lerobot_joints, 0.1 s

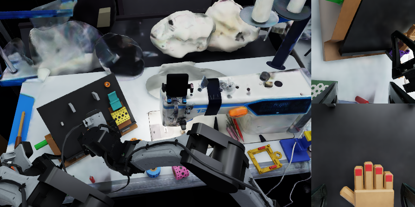R joints 62 126 80 15 32 18, 346 257 87, 80 40 -44, 44 -90 -1, 79. L joints 61 86 53 -55 47 29, 227 363 109, 65 -35 -68, 28 -72 63, 52. Camera -95 109 820, 58 -7 -81, -13 -99 0
{"right_j1.pos": 62.4, "right_j2.pos": 125.5, "right_j3.pos": 80.2, "right_j4.pos": 14.6, "right_j5.pos": 31.6, "right_j6.pos": 17.9, "right_grip.pos": 81, "left_j1.pos": 61.2, "left_j2.pos": 86.2, "left_j3.pos": 52.9, "left_j4.pos": -55.4, "left_j5.pos": 47.4, "left_j6.pos": 28.6, "left_grip.pos": 53}

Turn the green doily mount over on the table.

{"right_j1.pos": 63.1, "right_j2.pos": 124.2, "right_j3.pos": 78.9, "right_j4.pos": 14.1, "right_j5.pos": 32.5, "right_j6.pos": 18.6, "right_grip.pos": 82, "left_j1.pos": 61.3, "left_j2.pos": 85.1, "left_j3.pos": 52.1, "left_j4.pos": -54.9, "left_j5.pos": 46.2, "left_j6.pos": 29.5, "left_grip.pos": 90}
